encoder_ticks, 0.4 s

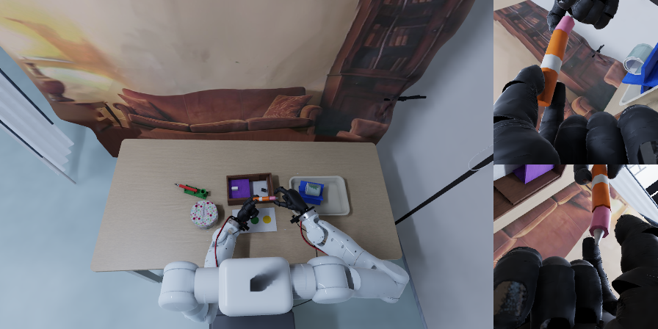R joints -94 -26 52 -113 -1 -13 -31, 394 -122 226, 11 99 4, -99 11 1, 32, tips 6 -128 190, 5 -168 193, -5 -135 119, 4 -134 105, 26 -135 103. L joints 101 -94 -77 -83 -29 -1 -27, 411 -43 182, 39 -40 83, 68 -49 -55, 16, tips 21 138 189, 21 165 184, -2 143 106, 14 142 90, 39 133 86. Camera -103 27 1410, 50 -2 -87, -4 -100 0
976,1755,2635,763,2033,1900,1692,32,6,-128,190,5,-168,193,-5,-135,119,4,-134,105,26,-135,103,3198,975,1175,1101,1716,2038,1740,16,21,138,189,21,165,184,-2,143,106,14,142,90,39,133,86

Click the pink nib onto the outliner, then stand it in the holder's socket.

963,1836,2666,743,2070,1891,1707,34,6,-128,190,5,-168,192,-6,-136,119,4,-134,105,26,-135,103,3196,997,1170,1078,1737,2056,1749,0,21,138,189,21,166,184,-2,143,106,14,142,90,39,133,86
